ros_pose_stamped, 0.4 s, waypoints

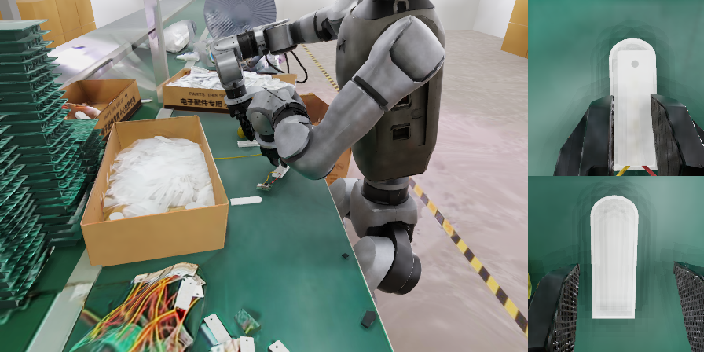R 214 -233 33, -26 -3 -97, -11 99 0, 39. L 145 -92 23, -24 -42 -87, -88 48 1, 15. Camera 228 637 403, -5 -87 -49, -100 6 0
right_pose: {position: {x: 0.2138, y: -0.2334, z: 0.0330}, orientation: {x: 0.056, y: -0.990, z: 0.009, w: 0.130}}
right_gripper: {position: 0.0388}
left_pose: {position: {x: 0.1448, y: -0.0917, z: 0.0225}, orientation: {x: 0.494, y: -0.832, z: 0.126, w: 0.218}}
left_gripper: {position: 0.0147}

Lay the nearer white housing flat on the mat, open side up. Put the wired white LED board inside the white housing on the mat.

right_pose: {position: {x: 0.2145, y: -0.2334, z: 0.0335}, orientation: {x: 0.060, y: -0.990, z: 0.008, w: 0.128}}
right_gripper: {position: 0.0401}
left_pose: {position: {x: 0.1440, y: -0.0911, z: 0.0219}, orientation: {x: 0.498, y: -0.829, z: 0.128, w: 0.222}}
left_gripper: {position: 0.0323}
